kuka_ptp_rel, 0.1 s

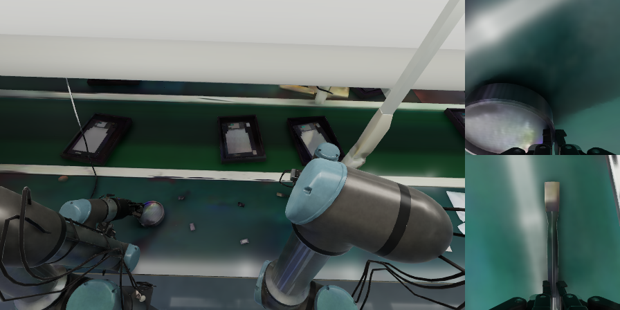R joints 67 -82 132 -140 -90 79, 429 -341 15, -1 0 -100, 98 -20 -1, 9. L joints 79 -84 163 -202 -99 14, 359 330 36, 50 -26 -83, 46 89 0, 7. Camera -84 -26 935, 62 0 -78, 2 -100 2

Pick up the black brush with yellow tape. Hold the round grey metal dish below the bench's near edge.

R: PTP_REL {A1 0.03, A2 -0.67, A3 -0.27, A4 0.94, A5 0.00, A6 0.03}
R: GRIP(0.0)
L: PTP_REL {A1 -0.03, A2 -3.17, A3 -0.36, A4 3.51, A5 0.02, A6 -0.03}
L: GRIP(0.0)
